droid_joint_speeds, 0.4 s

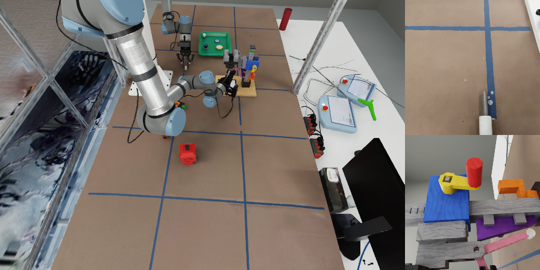R joints 29 -56 83 -169 277 -69, 550 -17 147, 47 88 -1, -2 0 -100, 8. L joints -11 -94 -101 -150 -98 2, 213 191 17, 2 -50 -86, -100 -1 -1, 34. Camera 410 -1103 1005, -3 57 -82, 100 6 1

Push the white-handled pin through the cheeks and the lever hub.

[0.00, 0.00, 0.00, 0.00, 0.00, 0.00, 1.00, 0.01, 0.01, -0.01, 0.01, 0.01, -0.02, 1.00]
